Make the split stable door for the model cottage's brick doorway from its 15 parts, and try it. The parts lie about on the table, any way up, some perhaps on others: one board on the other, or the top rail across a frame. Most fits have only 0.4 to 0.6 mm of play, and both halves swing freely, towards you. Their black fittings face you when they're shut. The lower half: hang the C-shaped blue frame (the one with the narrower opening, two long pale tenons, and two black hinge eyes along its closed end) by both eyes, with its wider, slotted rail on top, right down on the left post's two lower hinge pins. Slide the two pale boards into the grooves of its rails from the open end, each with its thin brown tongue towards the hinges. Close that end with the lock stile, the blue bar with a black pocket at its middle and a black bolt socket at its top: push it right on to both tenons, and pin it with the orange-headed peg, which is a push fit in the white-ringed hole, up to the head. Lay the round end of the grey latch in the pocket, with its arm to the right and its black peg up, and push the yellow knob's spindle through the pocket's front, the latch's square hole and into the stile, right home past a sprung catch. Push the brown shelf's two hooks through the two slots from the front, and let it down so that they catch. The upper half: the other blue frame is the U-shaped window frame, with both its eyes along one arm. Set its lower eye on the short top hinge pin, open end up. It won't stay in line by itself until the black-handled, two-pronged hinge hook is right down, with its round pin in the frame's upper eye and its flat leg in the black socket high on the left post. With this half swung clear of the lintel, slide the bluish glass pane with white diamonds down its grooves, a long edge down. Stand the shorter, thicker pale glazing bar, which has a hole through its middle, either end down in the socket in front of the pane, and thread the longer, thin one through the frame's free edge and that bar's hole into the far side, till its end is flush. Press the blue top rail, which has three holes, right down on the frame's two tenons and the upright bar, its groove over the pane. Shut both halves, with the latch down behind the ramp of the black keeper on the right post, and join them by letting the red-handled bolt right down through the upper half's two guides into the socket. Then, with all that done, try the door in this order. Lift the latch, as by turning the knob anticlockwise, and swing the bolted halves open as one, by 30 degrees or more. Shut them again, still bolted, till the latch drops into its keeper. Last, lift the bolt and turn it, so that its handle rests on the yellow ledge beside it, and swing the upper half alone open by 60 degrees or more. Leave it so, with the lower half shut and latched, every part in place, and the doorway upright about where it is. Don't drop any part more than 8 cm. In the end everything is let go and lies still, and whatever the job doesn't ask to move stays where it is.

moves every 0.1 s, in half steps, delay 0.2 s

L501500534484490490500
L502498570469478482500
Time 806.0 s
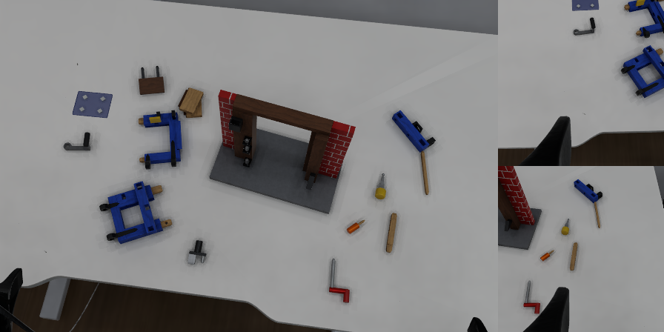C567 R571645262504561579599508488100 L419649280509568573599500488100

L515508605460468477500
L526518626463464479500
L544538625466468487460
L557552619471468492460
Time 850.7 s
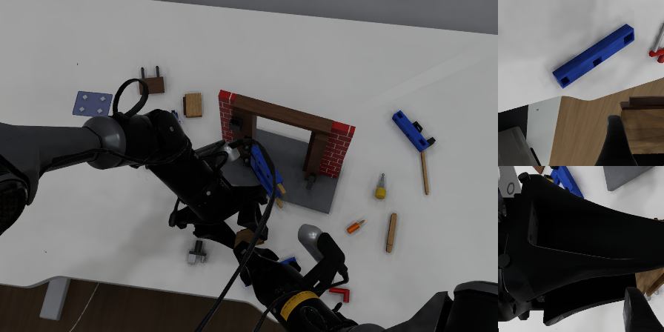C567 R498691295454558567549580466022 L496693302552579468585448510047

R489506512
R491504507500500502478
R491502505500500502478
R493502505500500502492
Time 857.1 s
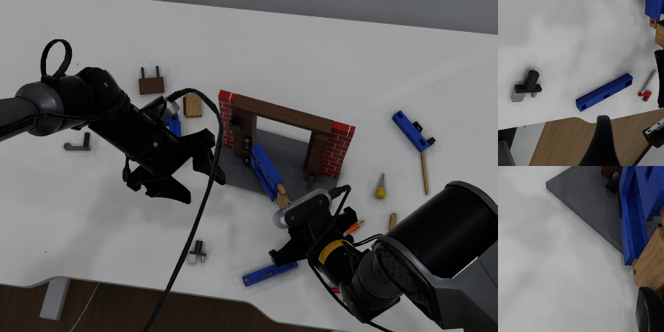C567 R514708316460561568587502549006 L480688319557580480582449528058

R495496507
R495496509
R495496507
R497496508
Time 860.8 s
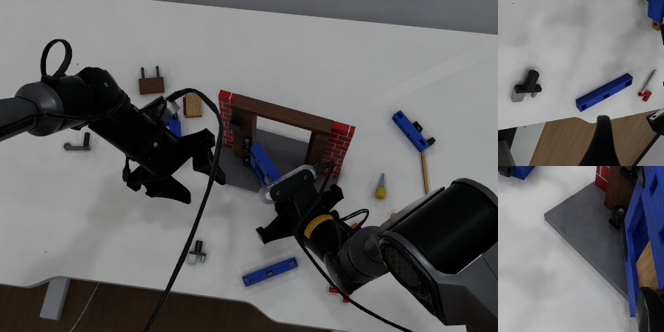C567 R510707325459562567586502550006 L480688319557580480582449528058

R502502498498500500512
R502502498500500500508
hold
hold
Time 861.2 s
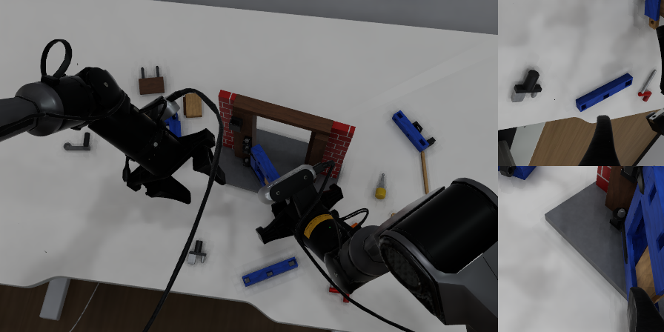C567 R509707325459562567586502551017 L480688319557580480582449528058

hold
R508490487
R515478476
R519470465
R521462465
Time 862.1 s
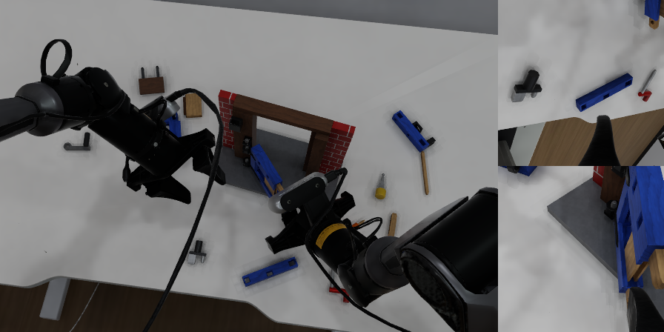C567 R513702320459562567586502551017 L480688319557580480582449528058

R501494496
R501494496
R501494496
R502496498
hold
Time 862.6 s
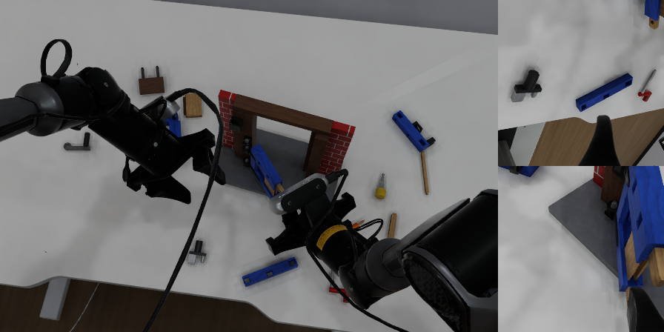C567 R513702319459562567586502551017 L480688319557580480582449528058

hold
hold
L489510524491480509500
L478520545480458517500
L467526567475442524500
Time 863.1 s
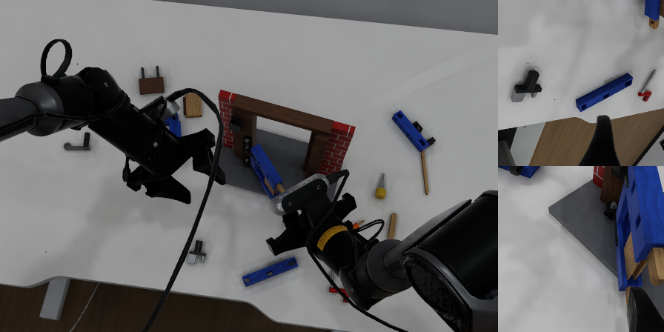C567 R513701319459562567586502551017 L480688319556580480582450530058

L460526576475434526500
L457526583475432526510
L457526585475432524510
L463526598477430523505
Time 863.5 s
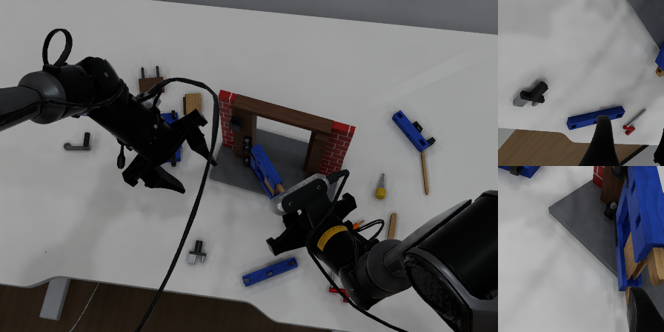C567 R513701319459562567586502551017 L474693329551585485571468563063

L469526609479430521500
L475526623481428521500
L477528628481428521500
L477528624482428519500
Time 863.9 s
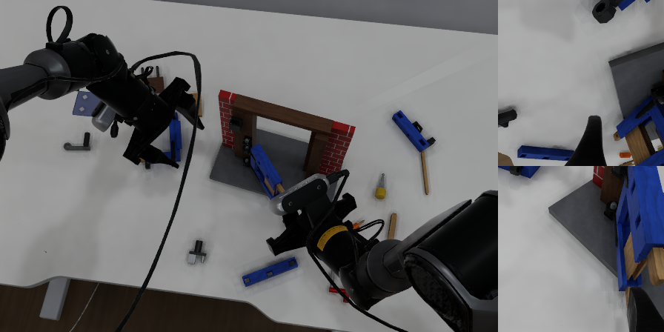C567 R513701319459562567586502551017 L470698345544589493543485589067

L474530619482428517500
L473530599486436514500
L475530584488442512500
L489534550493464509500
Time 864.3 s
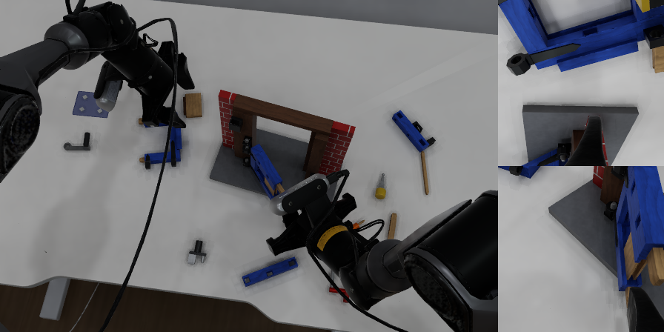C567 R513701319459562567586502551017 L468703363538593500511495599067

L499538524497482505500
L503524510
L503508508
L503494510
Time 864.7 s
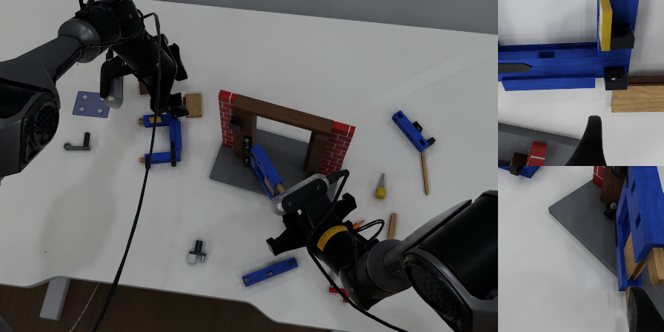C567 R513701319459562567586502551017 L466711369533594501491502600067

L502490512
L502490512
L502490512
L501492508
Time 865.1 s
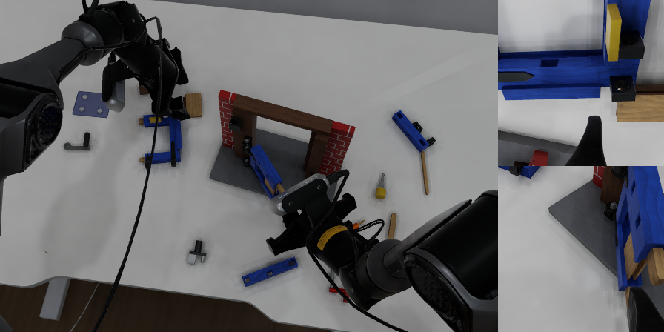C567 R513701319459562567586502551017 L466711369533594502491501600067

L501494506
L500496502
hold
hold
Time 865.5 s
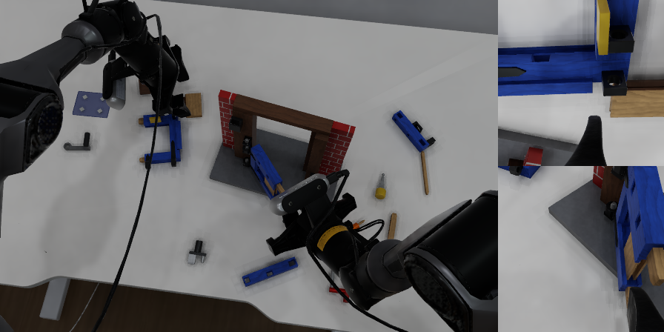C567 R513701319459562567586502551017 L467711370533594503491500600067

hold
L504512501
L510526503
L514538502
L516548500
L514546498
L512540498
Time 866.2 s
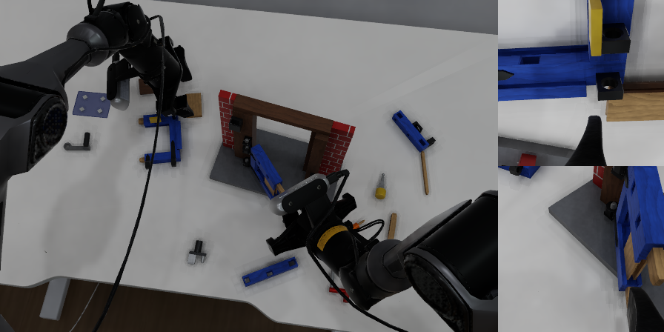C567 R513701319459562567586502551017 L468714371533594504491499600067

L508526499
L506516499
L504510497498500498468
L504508497498500498468
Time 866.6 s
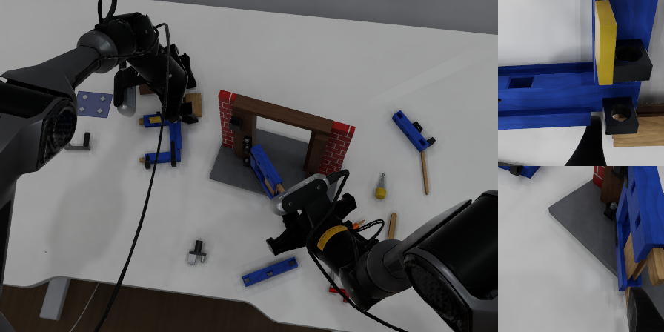C567 R513701319459562567586502551017 L469718371532595504491499600067

L503508495498500498482
L503510495496500499490
L503508495496500499490
L501508494498502498490
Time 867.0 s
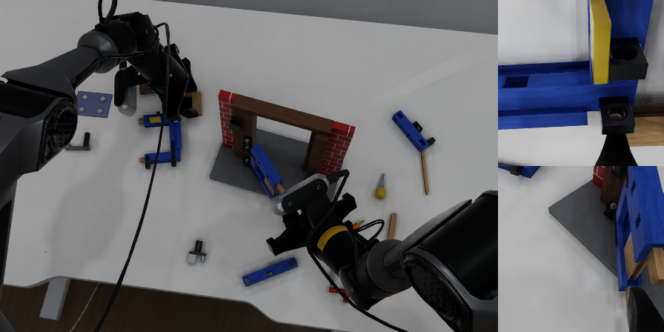C567 R513701319459562567586502551017 L470718372532594504491499600047

L499508494
L499508494
L497508494
L497508494
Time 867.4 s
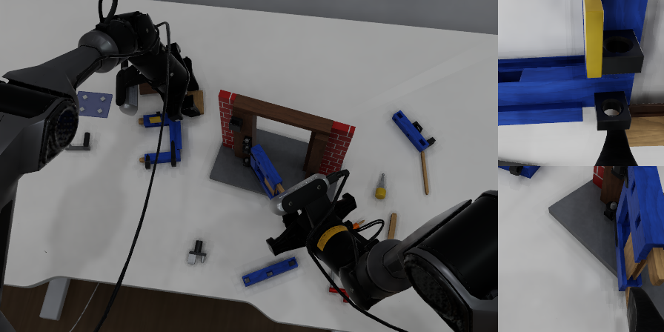C567 R513701319459562567586502551017 L470718372534594504491498600047

L497506494
L497506494
L497506494
L497506494
L497506496
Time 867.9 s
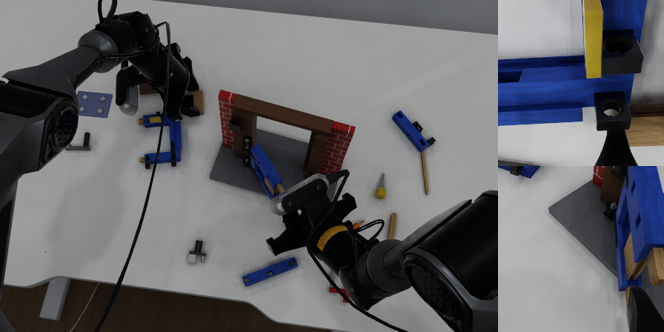C567 R513701319459562567586502551017 L470718372534594504491498600047

L497506494
L497506494
L497504496
L497504496
L497504496
L497504496
L497504496
L497504496
L498504498
L500504498
L500504498
L500502498
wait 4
R511478478 L500480498
R524454458 L500458500
R533428435499504508505 L496424482500502500490
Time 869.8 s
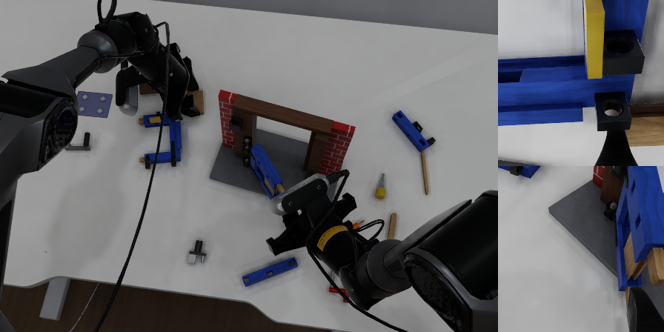C567 R513701319459561567586502551017 L470718372534594505491498600047

R537416420498508514505 L492390473504506497490
R513410432493514537500 L491356461511508494490
R491408449490520558500 L492334459519510491490
R473410463488520570500 L490336445521512491490
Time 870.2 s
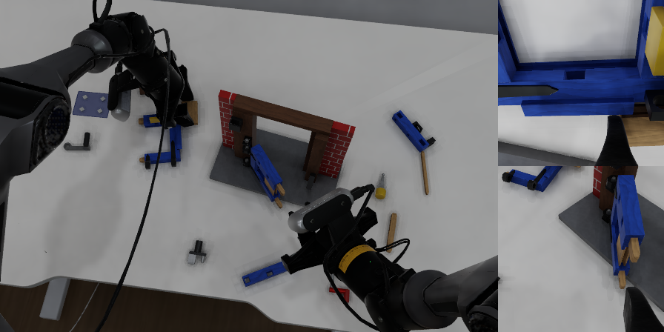C567 R518687308456557569587507549021 L468713364532595497495505600047

R465408468486518575500 L489346433521512491490
R463406469484514577500 L503360421523522489490
R465408466482510577500 L518368415526532486490
R466420470483506569500 L548386427534548481490
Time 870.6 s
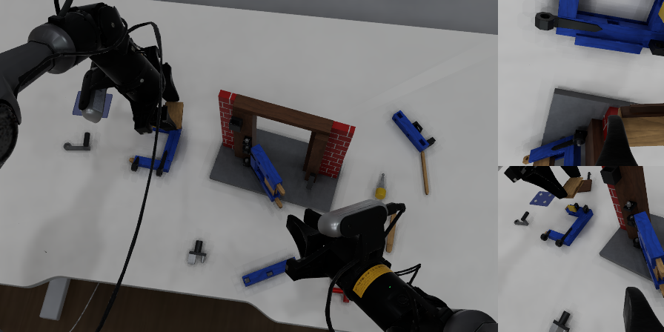C567 R515670302445541573581548535021 L463691349533594498505500600047

R464428477482502563500 L572400439539560478490
R464460499489500540500 L586412452543568476490
R462486517495498521500 L589418459545570476490
R471496520501498508500 L588418462547568473490
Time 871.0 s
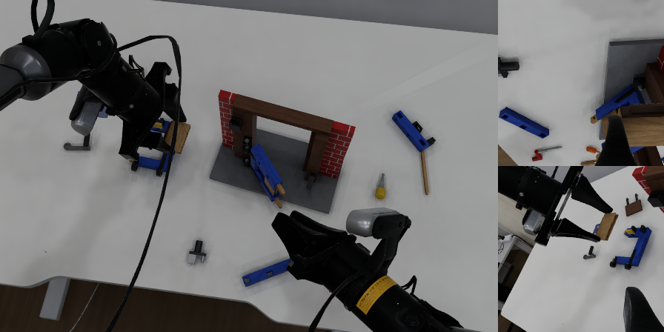C567 R511661298436527572562574527021 L469681335538592497532490594047

R478496515 L585418460549566473490
R489496510 L582418454550566471490
R491496507 L580418453550566471490
R491496507 L576418449550564469490
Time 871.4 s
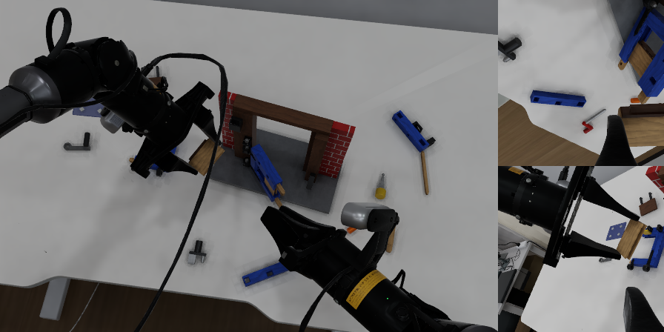C567 R507660300435525572557578526021 L481675325546588494565470570047

R491496507 L571418446552564469490
R495496505 L565420447550560469490
R496498503 L560422451548556469490
L543432476535534475490
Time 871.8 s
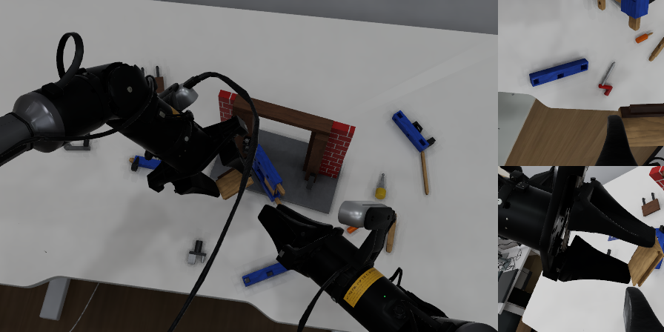C567 R506660300434524571557578526021 L492669312555583490582449526047

L528444498524514481490
L518450514516500486490
L516454516514494486490
L516454516512494486490
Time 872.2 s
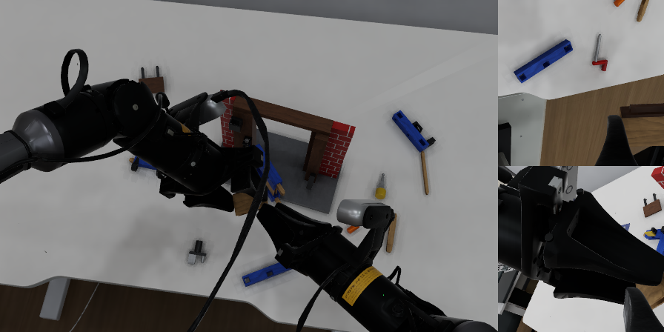C567 R506660300434524571557578527021 L496666308558581488582443507047

L514454516512494486490
L512462514511496488490
L510474511507498493490
L507484507503498495490
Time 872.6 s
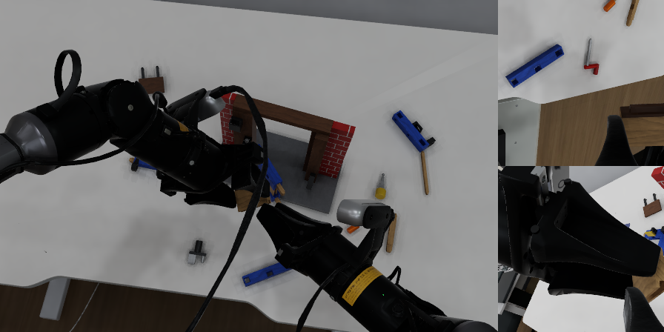C567 R506660300434524571557578527021 L497663308561579492579439506047

L505490505
L503494504
hold
hold
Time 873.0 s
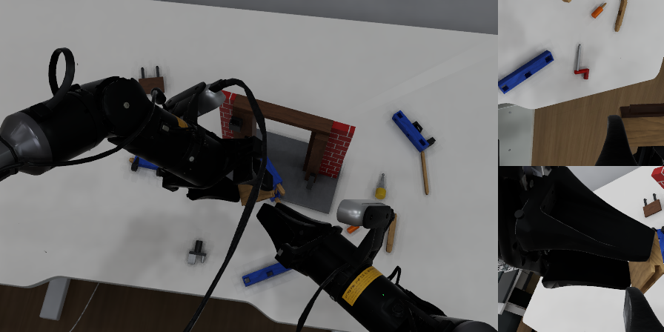C567 R506660300434524571557578527021 L498661309563578494578437505047

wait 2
R491504509498500500500
R483508521
R475512526496502501500
R474512528
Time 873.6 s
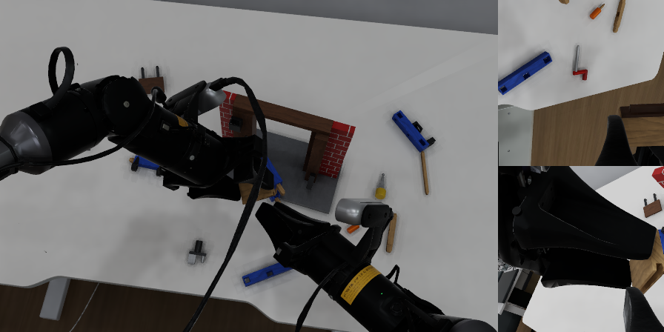C567 R505660302434524571557578527021 L498661309563577494578437505047

R477510525
R483510523
R492508513
R499506508
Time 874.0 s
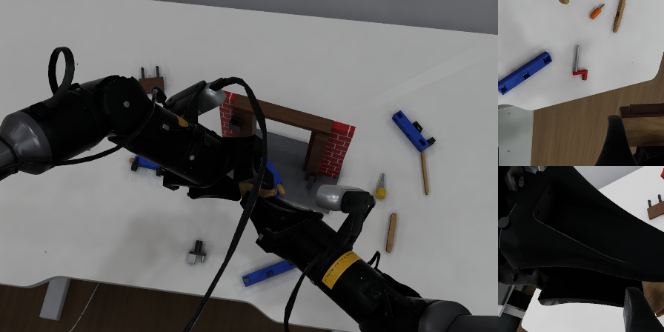C567 R500661306434524571557578527021 L498661309563577494578437505047

R503506504496502501478
R504506501496502501478
R502502500498500500492
R500502500498500500494
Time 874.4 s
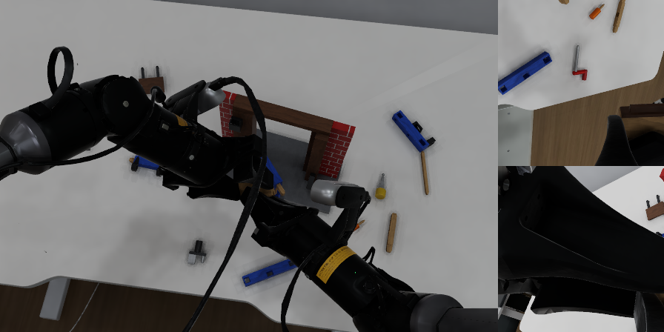C567 R500662307435524572557578526007 L498660310563577494578437505047

R500502500498500500494
R500502500498500500494
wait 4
L500502500500500500514
L500502500500500500513
L500500500500500500508
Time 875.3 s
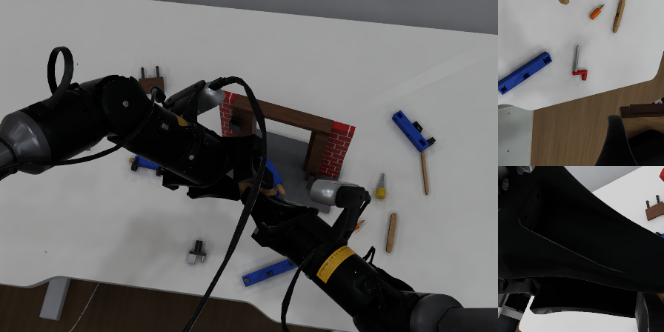C567 R500662307435525572557578525007 L498660310563577494578437506048

hold
hold
hold
L486484500
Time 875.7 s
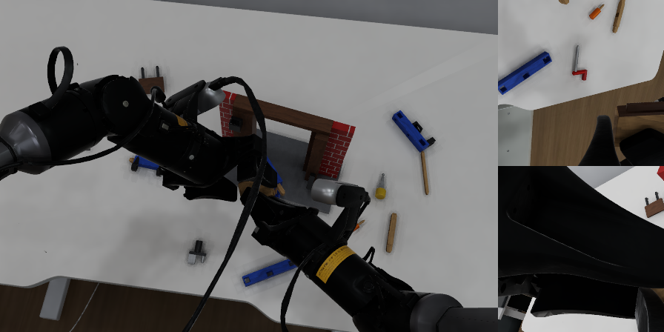C567 R500662307435525572557579524007 L498660310563577494578437506058

L472466502
L448492517512498512500
L428526532522496527500
R509534509505500481494 L410568551538498541500
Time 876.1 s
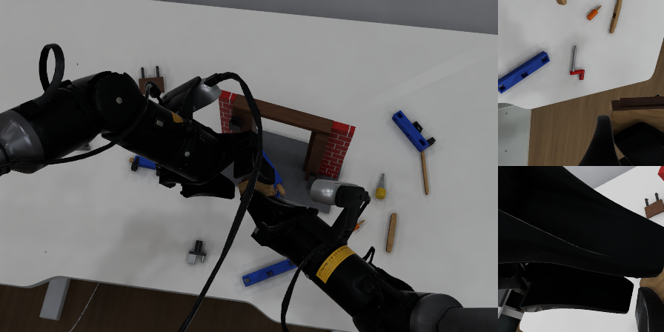C567 R500662307435525572557578525007 L495657310563577496577437506058

R519572518511498462494 L398596563549498550500
R531608522514496442494 L402596568561508548500
R540624525517494433494 L411586569567518545500
R547628522518490429494 L440566549567536533500
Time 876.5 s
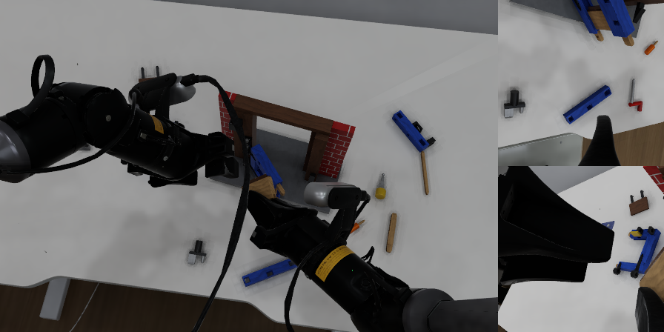C567 R502670308438532571567569528007 L482667318546588512589454496058

R555630519516488429494 L466554531566548523500
R560624512515486431494 L491542507561560518500
R561618506511484434494 L507534491558568514500
R553594505508486444494 L513526478556572512500
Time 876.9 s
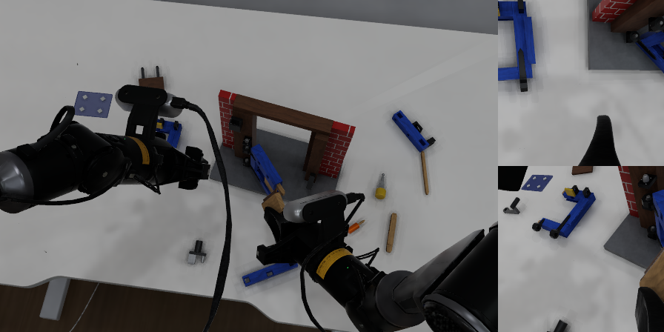C567 R508691310449550570586534539007 L473678325535586537592477468058

R544576508506488455494 L514522468556572512500
R519542522505494475494 L519518449554574509500
R500520532502498488494 L523512436553574505500
R495508525 L535506404539576493500
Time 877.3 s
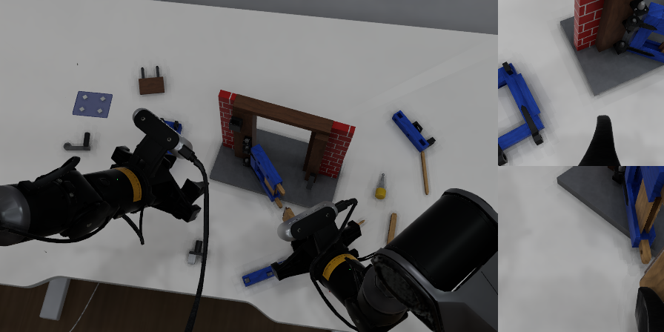C567 R516707311459562567587504549007 L475682321548573548569501428058

R500508512 L544502379531580488500
R506508501 L541500371516572484500
R508508499 L533500376506562483500
R508506499 L518500415501538490500
